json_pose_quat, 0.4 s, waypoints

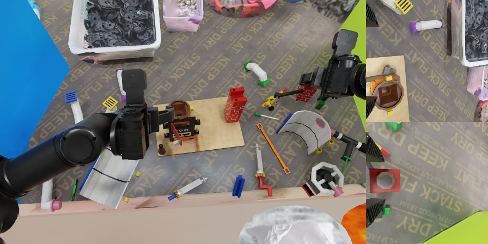R 637 -424 115, 46 -13 -88, -26 -97 0, 55. L 505 95 184, 63 -3 -77, 1 -100 5, 94. Camera 146 3 873, 42 0 -91, 0 -100 0
{"right": {"position": [0.637, -0.424, 0.115], "rotation": [0.033, 0.960, -0.127, 0.246], "gripper": 0.055}, "left": {"position": [0.505, 0.095, 0.184], "rotation": [0.022, 0.942, 0.012, 0.336], "gripper": 0.094}}

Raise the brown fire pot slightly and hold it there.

{"left": {"position": [0.529, 0.020, 0.150], "rotation": [-0.005, 0.985, 0.058, 0.160]}}
